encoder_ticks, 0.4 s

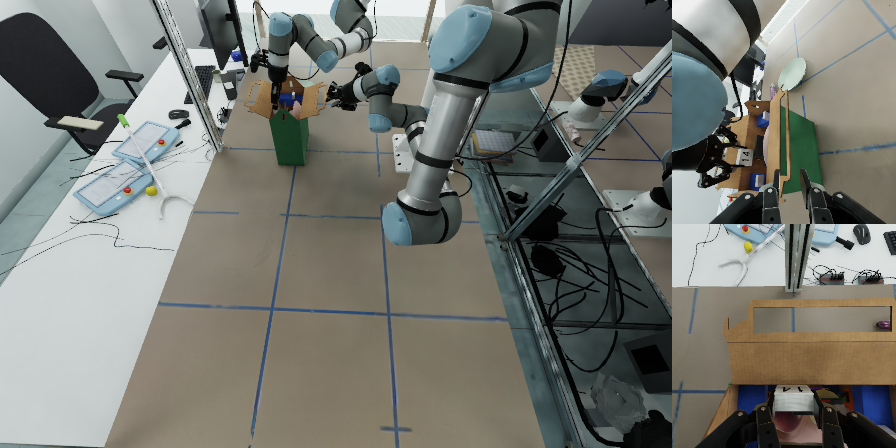R joints 46 -20 69 -97 109 58, 665 15 268, 21 0 -98, -2 -100 0, 47. L joints -23 -113 -124 -119 -74 29, 430 69 319, 60 -51 -61, -70 2 -71, 29. Camera 388 1115 996, 1 -56 -83, -100 -3 1
2568,1823,2829,950,3293,2709,47,1784,767,636,696,1203,2380,29

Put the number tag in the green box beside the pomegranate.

2565,1818,2823,960,3291,2712,6,1784,767,636,696,1203,2380,29
